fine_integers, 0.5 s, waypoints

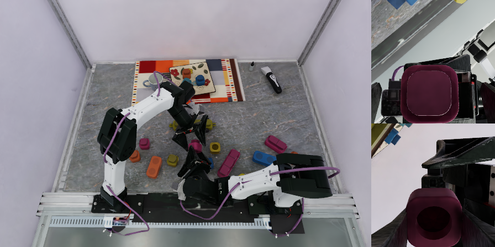R 172 3 134, 86 40 -32, -2 65 76, 41. L 195 -1 138, -45 -55 -70, -9 -75 65, 83. Camera -167 8 951, 49 3 -87, 1 -100 -3
17160,299,13388,4934,19413,9080,4133,19549,-130,13809,23944,-3254,-5301,8327

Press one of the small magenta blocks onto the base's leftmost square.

17158,225,13386,4949,19417,9069,2414,19645,-19,13623,23924,-3200,-5456,8348
